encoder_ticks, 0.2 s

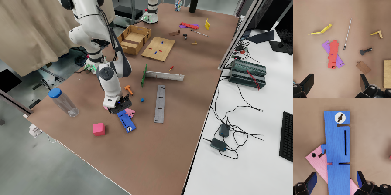R joints -18 21 -17 -124 12 143 -13, 465 -845 83, 0 2 -100, -48 -88 -1, 80. L joints 8 5 -9 -80 3 83 -2, 565 533 501, -3 4 -100, 2 -100 -4, 89. Camera 852 -1152 858, -30 50 -81, 88 48 -2
1842,2288,1856,640,2180,3676,1895,80,2134,2110,1942,1141,2079,2995,2021,89

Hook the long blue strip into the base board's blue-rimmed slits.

1871,2108,1820,424,2099,3729,1937,80,2134,2110,1942,1141,2079,2995,2021,89
